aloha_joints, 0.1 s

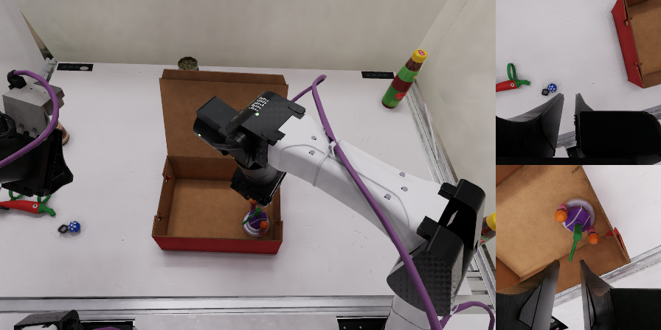R joints 50 111 106 -83 18 83, 252 -37 151, 25 -18 -95, -55 -84 1, 24. L joints 5 62 73 -63 15 19, 251 293 243, 61 -20 -77, -32 -95 -1, 17. Camera -1 5 702, 51 -4 -86, -2 -100 4
[0.082, 1.091, 1.278, -1.101, 0.267, 0.329, 0.19, 0.868, 1.936, 1.847, -1.449, 0.308, 1.443, 0.27]

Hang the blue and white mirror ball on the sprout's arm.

[0.082, 1.091, 1.278, -1.101, 0.267, 0.329, 0.18, 0.874, 1.940, 1.893, -1.520, 0.306, 1.459, 0.27]
